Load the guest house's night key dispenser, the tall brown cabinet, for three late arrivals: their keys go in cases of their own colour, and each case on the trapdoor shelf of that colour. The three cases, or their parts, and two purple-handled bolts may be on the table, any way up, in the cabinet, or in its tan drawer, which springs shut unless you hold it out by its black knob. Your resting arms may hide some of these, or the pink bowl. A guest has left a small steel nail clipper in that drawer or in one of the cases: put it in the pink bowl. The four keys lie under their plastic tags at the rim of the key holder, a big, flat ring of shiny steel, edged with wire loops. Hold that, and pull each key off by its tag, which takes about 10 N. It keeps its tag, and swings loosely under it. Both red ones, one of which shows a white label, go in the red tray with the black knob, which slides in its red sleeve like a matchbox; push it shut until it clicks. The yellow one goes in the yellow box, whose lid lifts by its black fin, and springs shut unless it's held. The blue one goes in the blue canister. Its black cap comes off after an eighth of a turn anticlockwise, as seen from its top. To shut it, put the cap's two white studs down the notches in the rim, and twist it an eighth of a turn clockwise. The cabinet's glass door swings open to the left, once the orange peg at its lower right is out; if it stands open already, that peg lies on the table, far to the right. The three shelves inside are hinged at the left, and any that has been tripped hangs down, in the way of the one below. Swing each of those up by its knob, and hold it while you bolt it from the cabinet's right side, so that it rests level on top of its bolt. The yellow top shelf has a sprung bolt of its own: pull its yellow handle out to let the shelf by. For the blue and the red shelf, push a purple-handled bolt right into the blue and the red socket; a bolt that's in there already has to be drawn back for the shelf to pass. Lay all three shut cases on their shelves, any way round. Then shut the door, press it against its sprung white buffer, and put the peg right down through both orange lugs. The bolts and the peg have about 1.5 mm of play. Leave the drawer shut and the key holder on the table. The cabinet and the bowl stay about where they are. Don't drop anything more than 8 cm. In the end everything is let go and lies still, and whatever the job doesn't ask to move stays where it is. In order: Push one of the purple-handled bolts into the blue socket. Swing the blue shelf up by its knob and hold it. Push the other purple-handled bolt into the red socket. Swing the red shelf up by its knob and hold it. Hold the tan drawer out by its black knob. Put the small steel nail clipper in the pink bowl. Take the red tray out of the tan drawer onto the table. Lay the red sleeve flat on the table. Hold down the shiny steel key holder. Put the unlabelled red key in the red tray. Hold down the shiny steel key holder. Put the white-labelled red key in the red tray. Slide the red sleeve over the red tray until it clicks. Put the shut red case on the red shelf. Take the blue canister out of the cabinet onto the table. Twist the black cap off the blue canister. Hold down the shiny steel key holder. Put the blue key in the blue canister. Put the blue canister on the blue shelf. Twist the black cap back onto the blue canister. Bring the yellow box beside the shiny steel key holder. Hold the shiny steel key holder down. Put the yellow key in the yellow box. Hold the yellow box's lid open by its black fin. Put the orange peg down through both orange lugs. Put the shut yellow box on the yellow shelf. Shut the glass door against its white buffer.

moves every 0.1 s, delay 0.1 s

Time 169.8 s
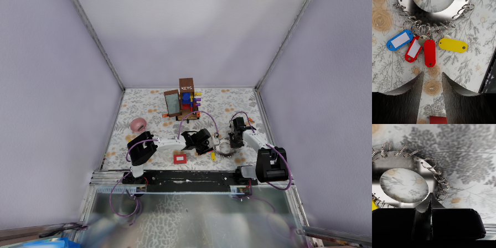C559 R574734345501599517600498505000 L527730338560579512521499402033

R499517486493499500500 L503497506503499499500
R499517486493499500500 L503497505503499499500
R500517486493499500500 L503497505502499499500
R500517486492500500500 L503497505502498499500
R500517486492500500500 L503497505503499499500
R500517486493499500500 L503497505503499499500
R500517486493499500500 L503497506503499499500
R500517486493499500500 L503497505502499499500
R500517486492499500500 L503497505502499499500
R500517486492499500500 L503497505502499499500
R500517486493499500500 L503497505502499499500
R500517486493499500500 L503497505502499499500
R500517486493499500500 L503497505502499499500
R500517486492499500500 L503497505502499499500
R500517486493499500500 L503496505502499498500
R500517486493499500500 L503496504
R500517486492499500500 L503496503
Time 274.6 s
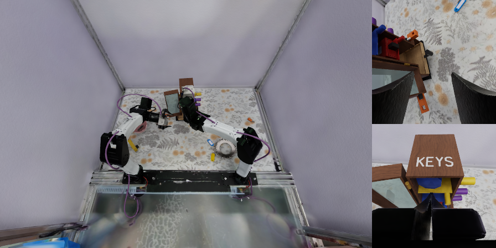C559 R496668401493515599600501506000 L475698377591542505482550415069

R500498493
R500498493
R500498493
R500498493
R500498493
R501498493
R501498495
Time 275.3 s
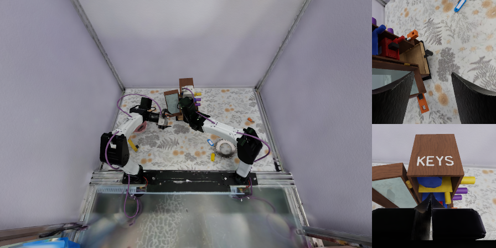C559 R496668400494515599600501506000 L475698377591542505482550415069

R502499498
hold
R501502500
hold
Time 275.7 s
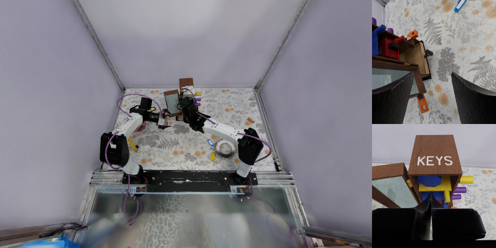C559 R496668399494515599600500506000 L475698377591542505482550415069

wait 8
R499499507
R499497515501500501500
R498497520
R495498523
R494498523
R493500519501499501500
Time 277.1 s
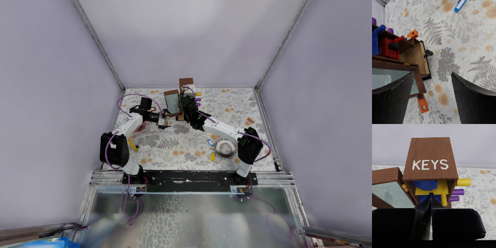C559 R498667402496514599600501504000 L475698377591542505482550415069

R495502514
R497502511
R499500511
R500500510
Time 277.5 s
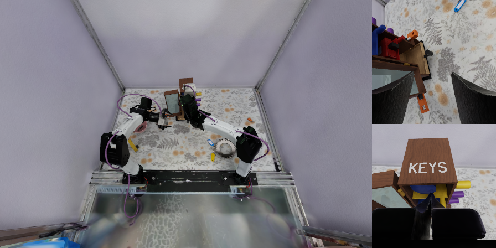C559 R499668404497515599600501503000 L475698377591542505482550415069

R499501509
R497501507
R496501506
R496501505
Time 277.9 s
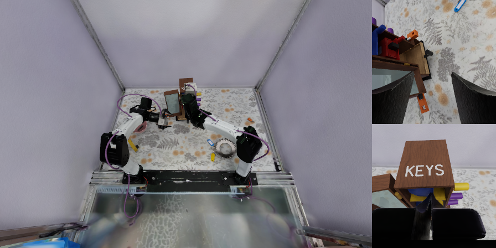C559 R500668405497514599600502503000 L475698377591542505482550415069

R494501500501497499500
R492500495501497499500
R491499491500497499500
R493497492
R494495491
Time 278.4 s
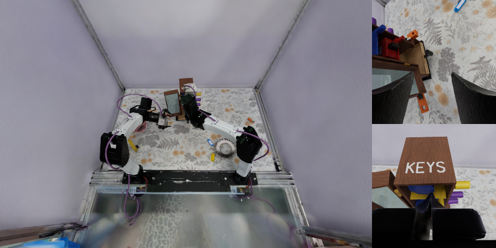C559 R499669404496515599600500504000 L475698377591542505482550415069

R497494491
R498495491
R498496490500499500500
R498497491
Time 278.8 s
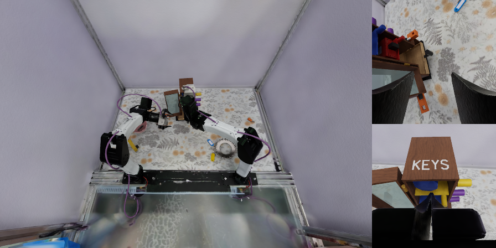C559 R498667402495515599600500505000 L475698377591542505482550415069

R499498494500499500540
R499499497500500500540
R499500499500500500540
R499500499500500500520
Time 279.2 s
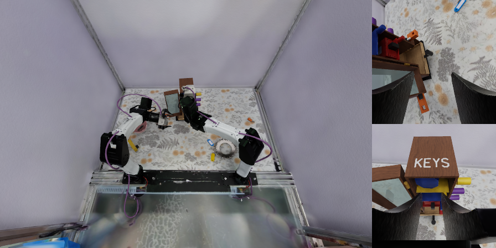C559 R498667400494515599600500506040 L475698377591542505482550415069

R499500499500499500516
R498500499500499500508
hold
R498499499
